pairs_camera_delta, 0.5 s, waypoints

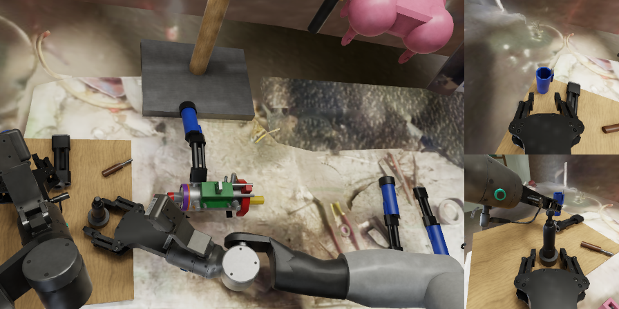R -230 109 649, -94 -31 15, 34 -78 52, 49. L -351 18 621, -56 -50 66, 83 -33 45, 41. Camera 707, 28 -44 -85

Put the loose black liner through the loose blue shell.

R: position x=-1 y=-1 z=-2 rotation rx=+0.0 ry=-0.3 rz=-0.3 grip=-49 | L: position x=+0 y=+0 z=+0 rotation rx=+0.1 ry=+0.0 rz=+0.0 grip=+1
